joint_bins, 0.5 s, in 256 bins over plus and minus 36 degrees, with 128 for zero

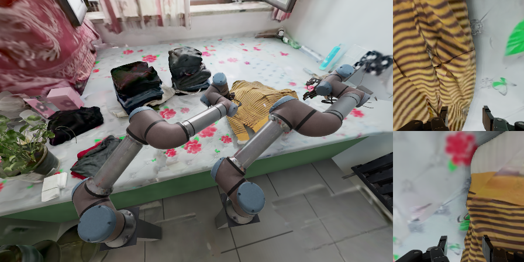R joints 28 -30 33 -110 -75 -61, 621 -1024 134, 36 -12 -92, -2 99 -14, 51. L joints 35 -31 40 -129 -86 -45, 683 -402 127, 35 -36 -86, 19 93 -32, 50. Camera -110 -63 844, 61 -9 -79, -15 -99 0

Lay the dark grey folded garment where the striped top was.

115 102 149 137 132 114 148 132 89 172 123 126 132 147
